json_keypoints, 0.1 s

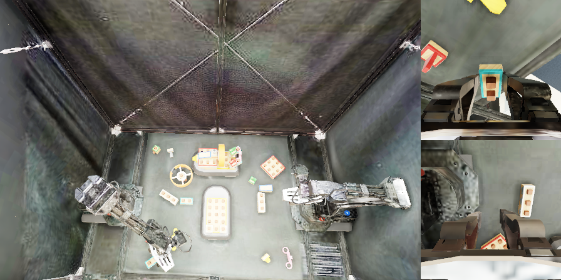R 1 -333 201, -1 0 -100, 0 100 0, 27. L -233 260 56, -21 28 -94, -80 -60 0, 31. Camera -219 19 1228, 44 2 -90, 3 -100 0
{"right": {"points": [2.1, -333.3, 320.8, 1.0, -356.5, 200.8, 0.9, -309.8, 200.9]}, "left": {"points": [-207.7, 227.1, 168.9, -252.8, 245.2, 56.3, -212.3, 275.6, 56.4]}}

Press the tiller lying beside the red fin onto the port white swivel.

{"right": {"points": [1.9, -333.3, 320.8, 0.8, -356.7, 200.8, 0.6, -309.4, 200.9]}, "left": {"points": [-198.5, 195.5, 181.9, -235.4, 216.0, 69.1, -221.3, 230.2, 68.8]}}
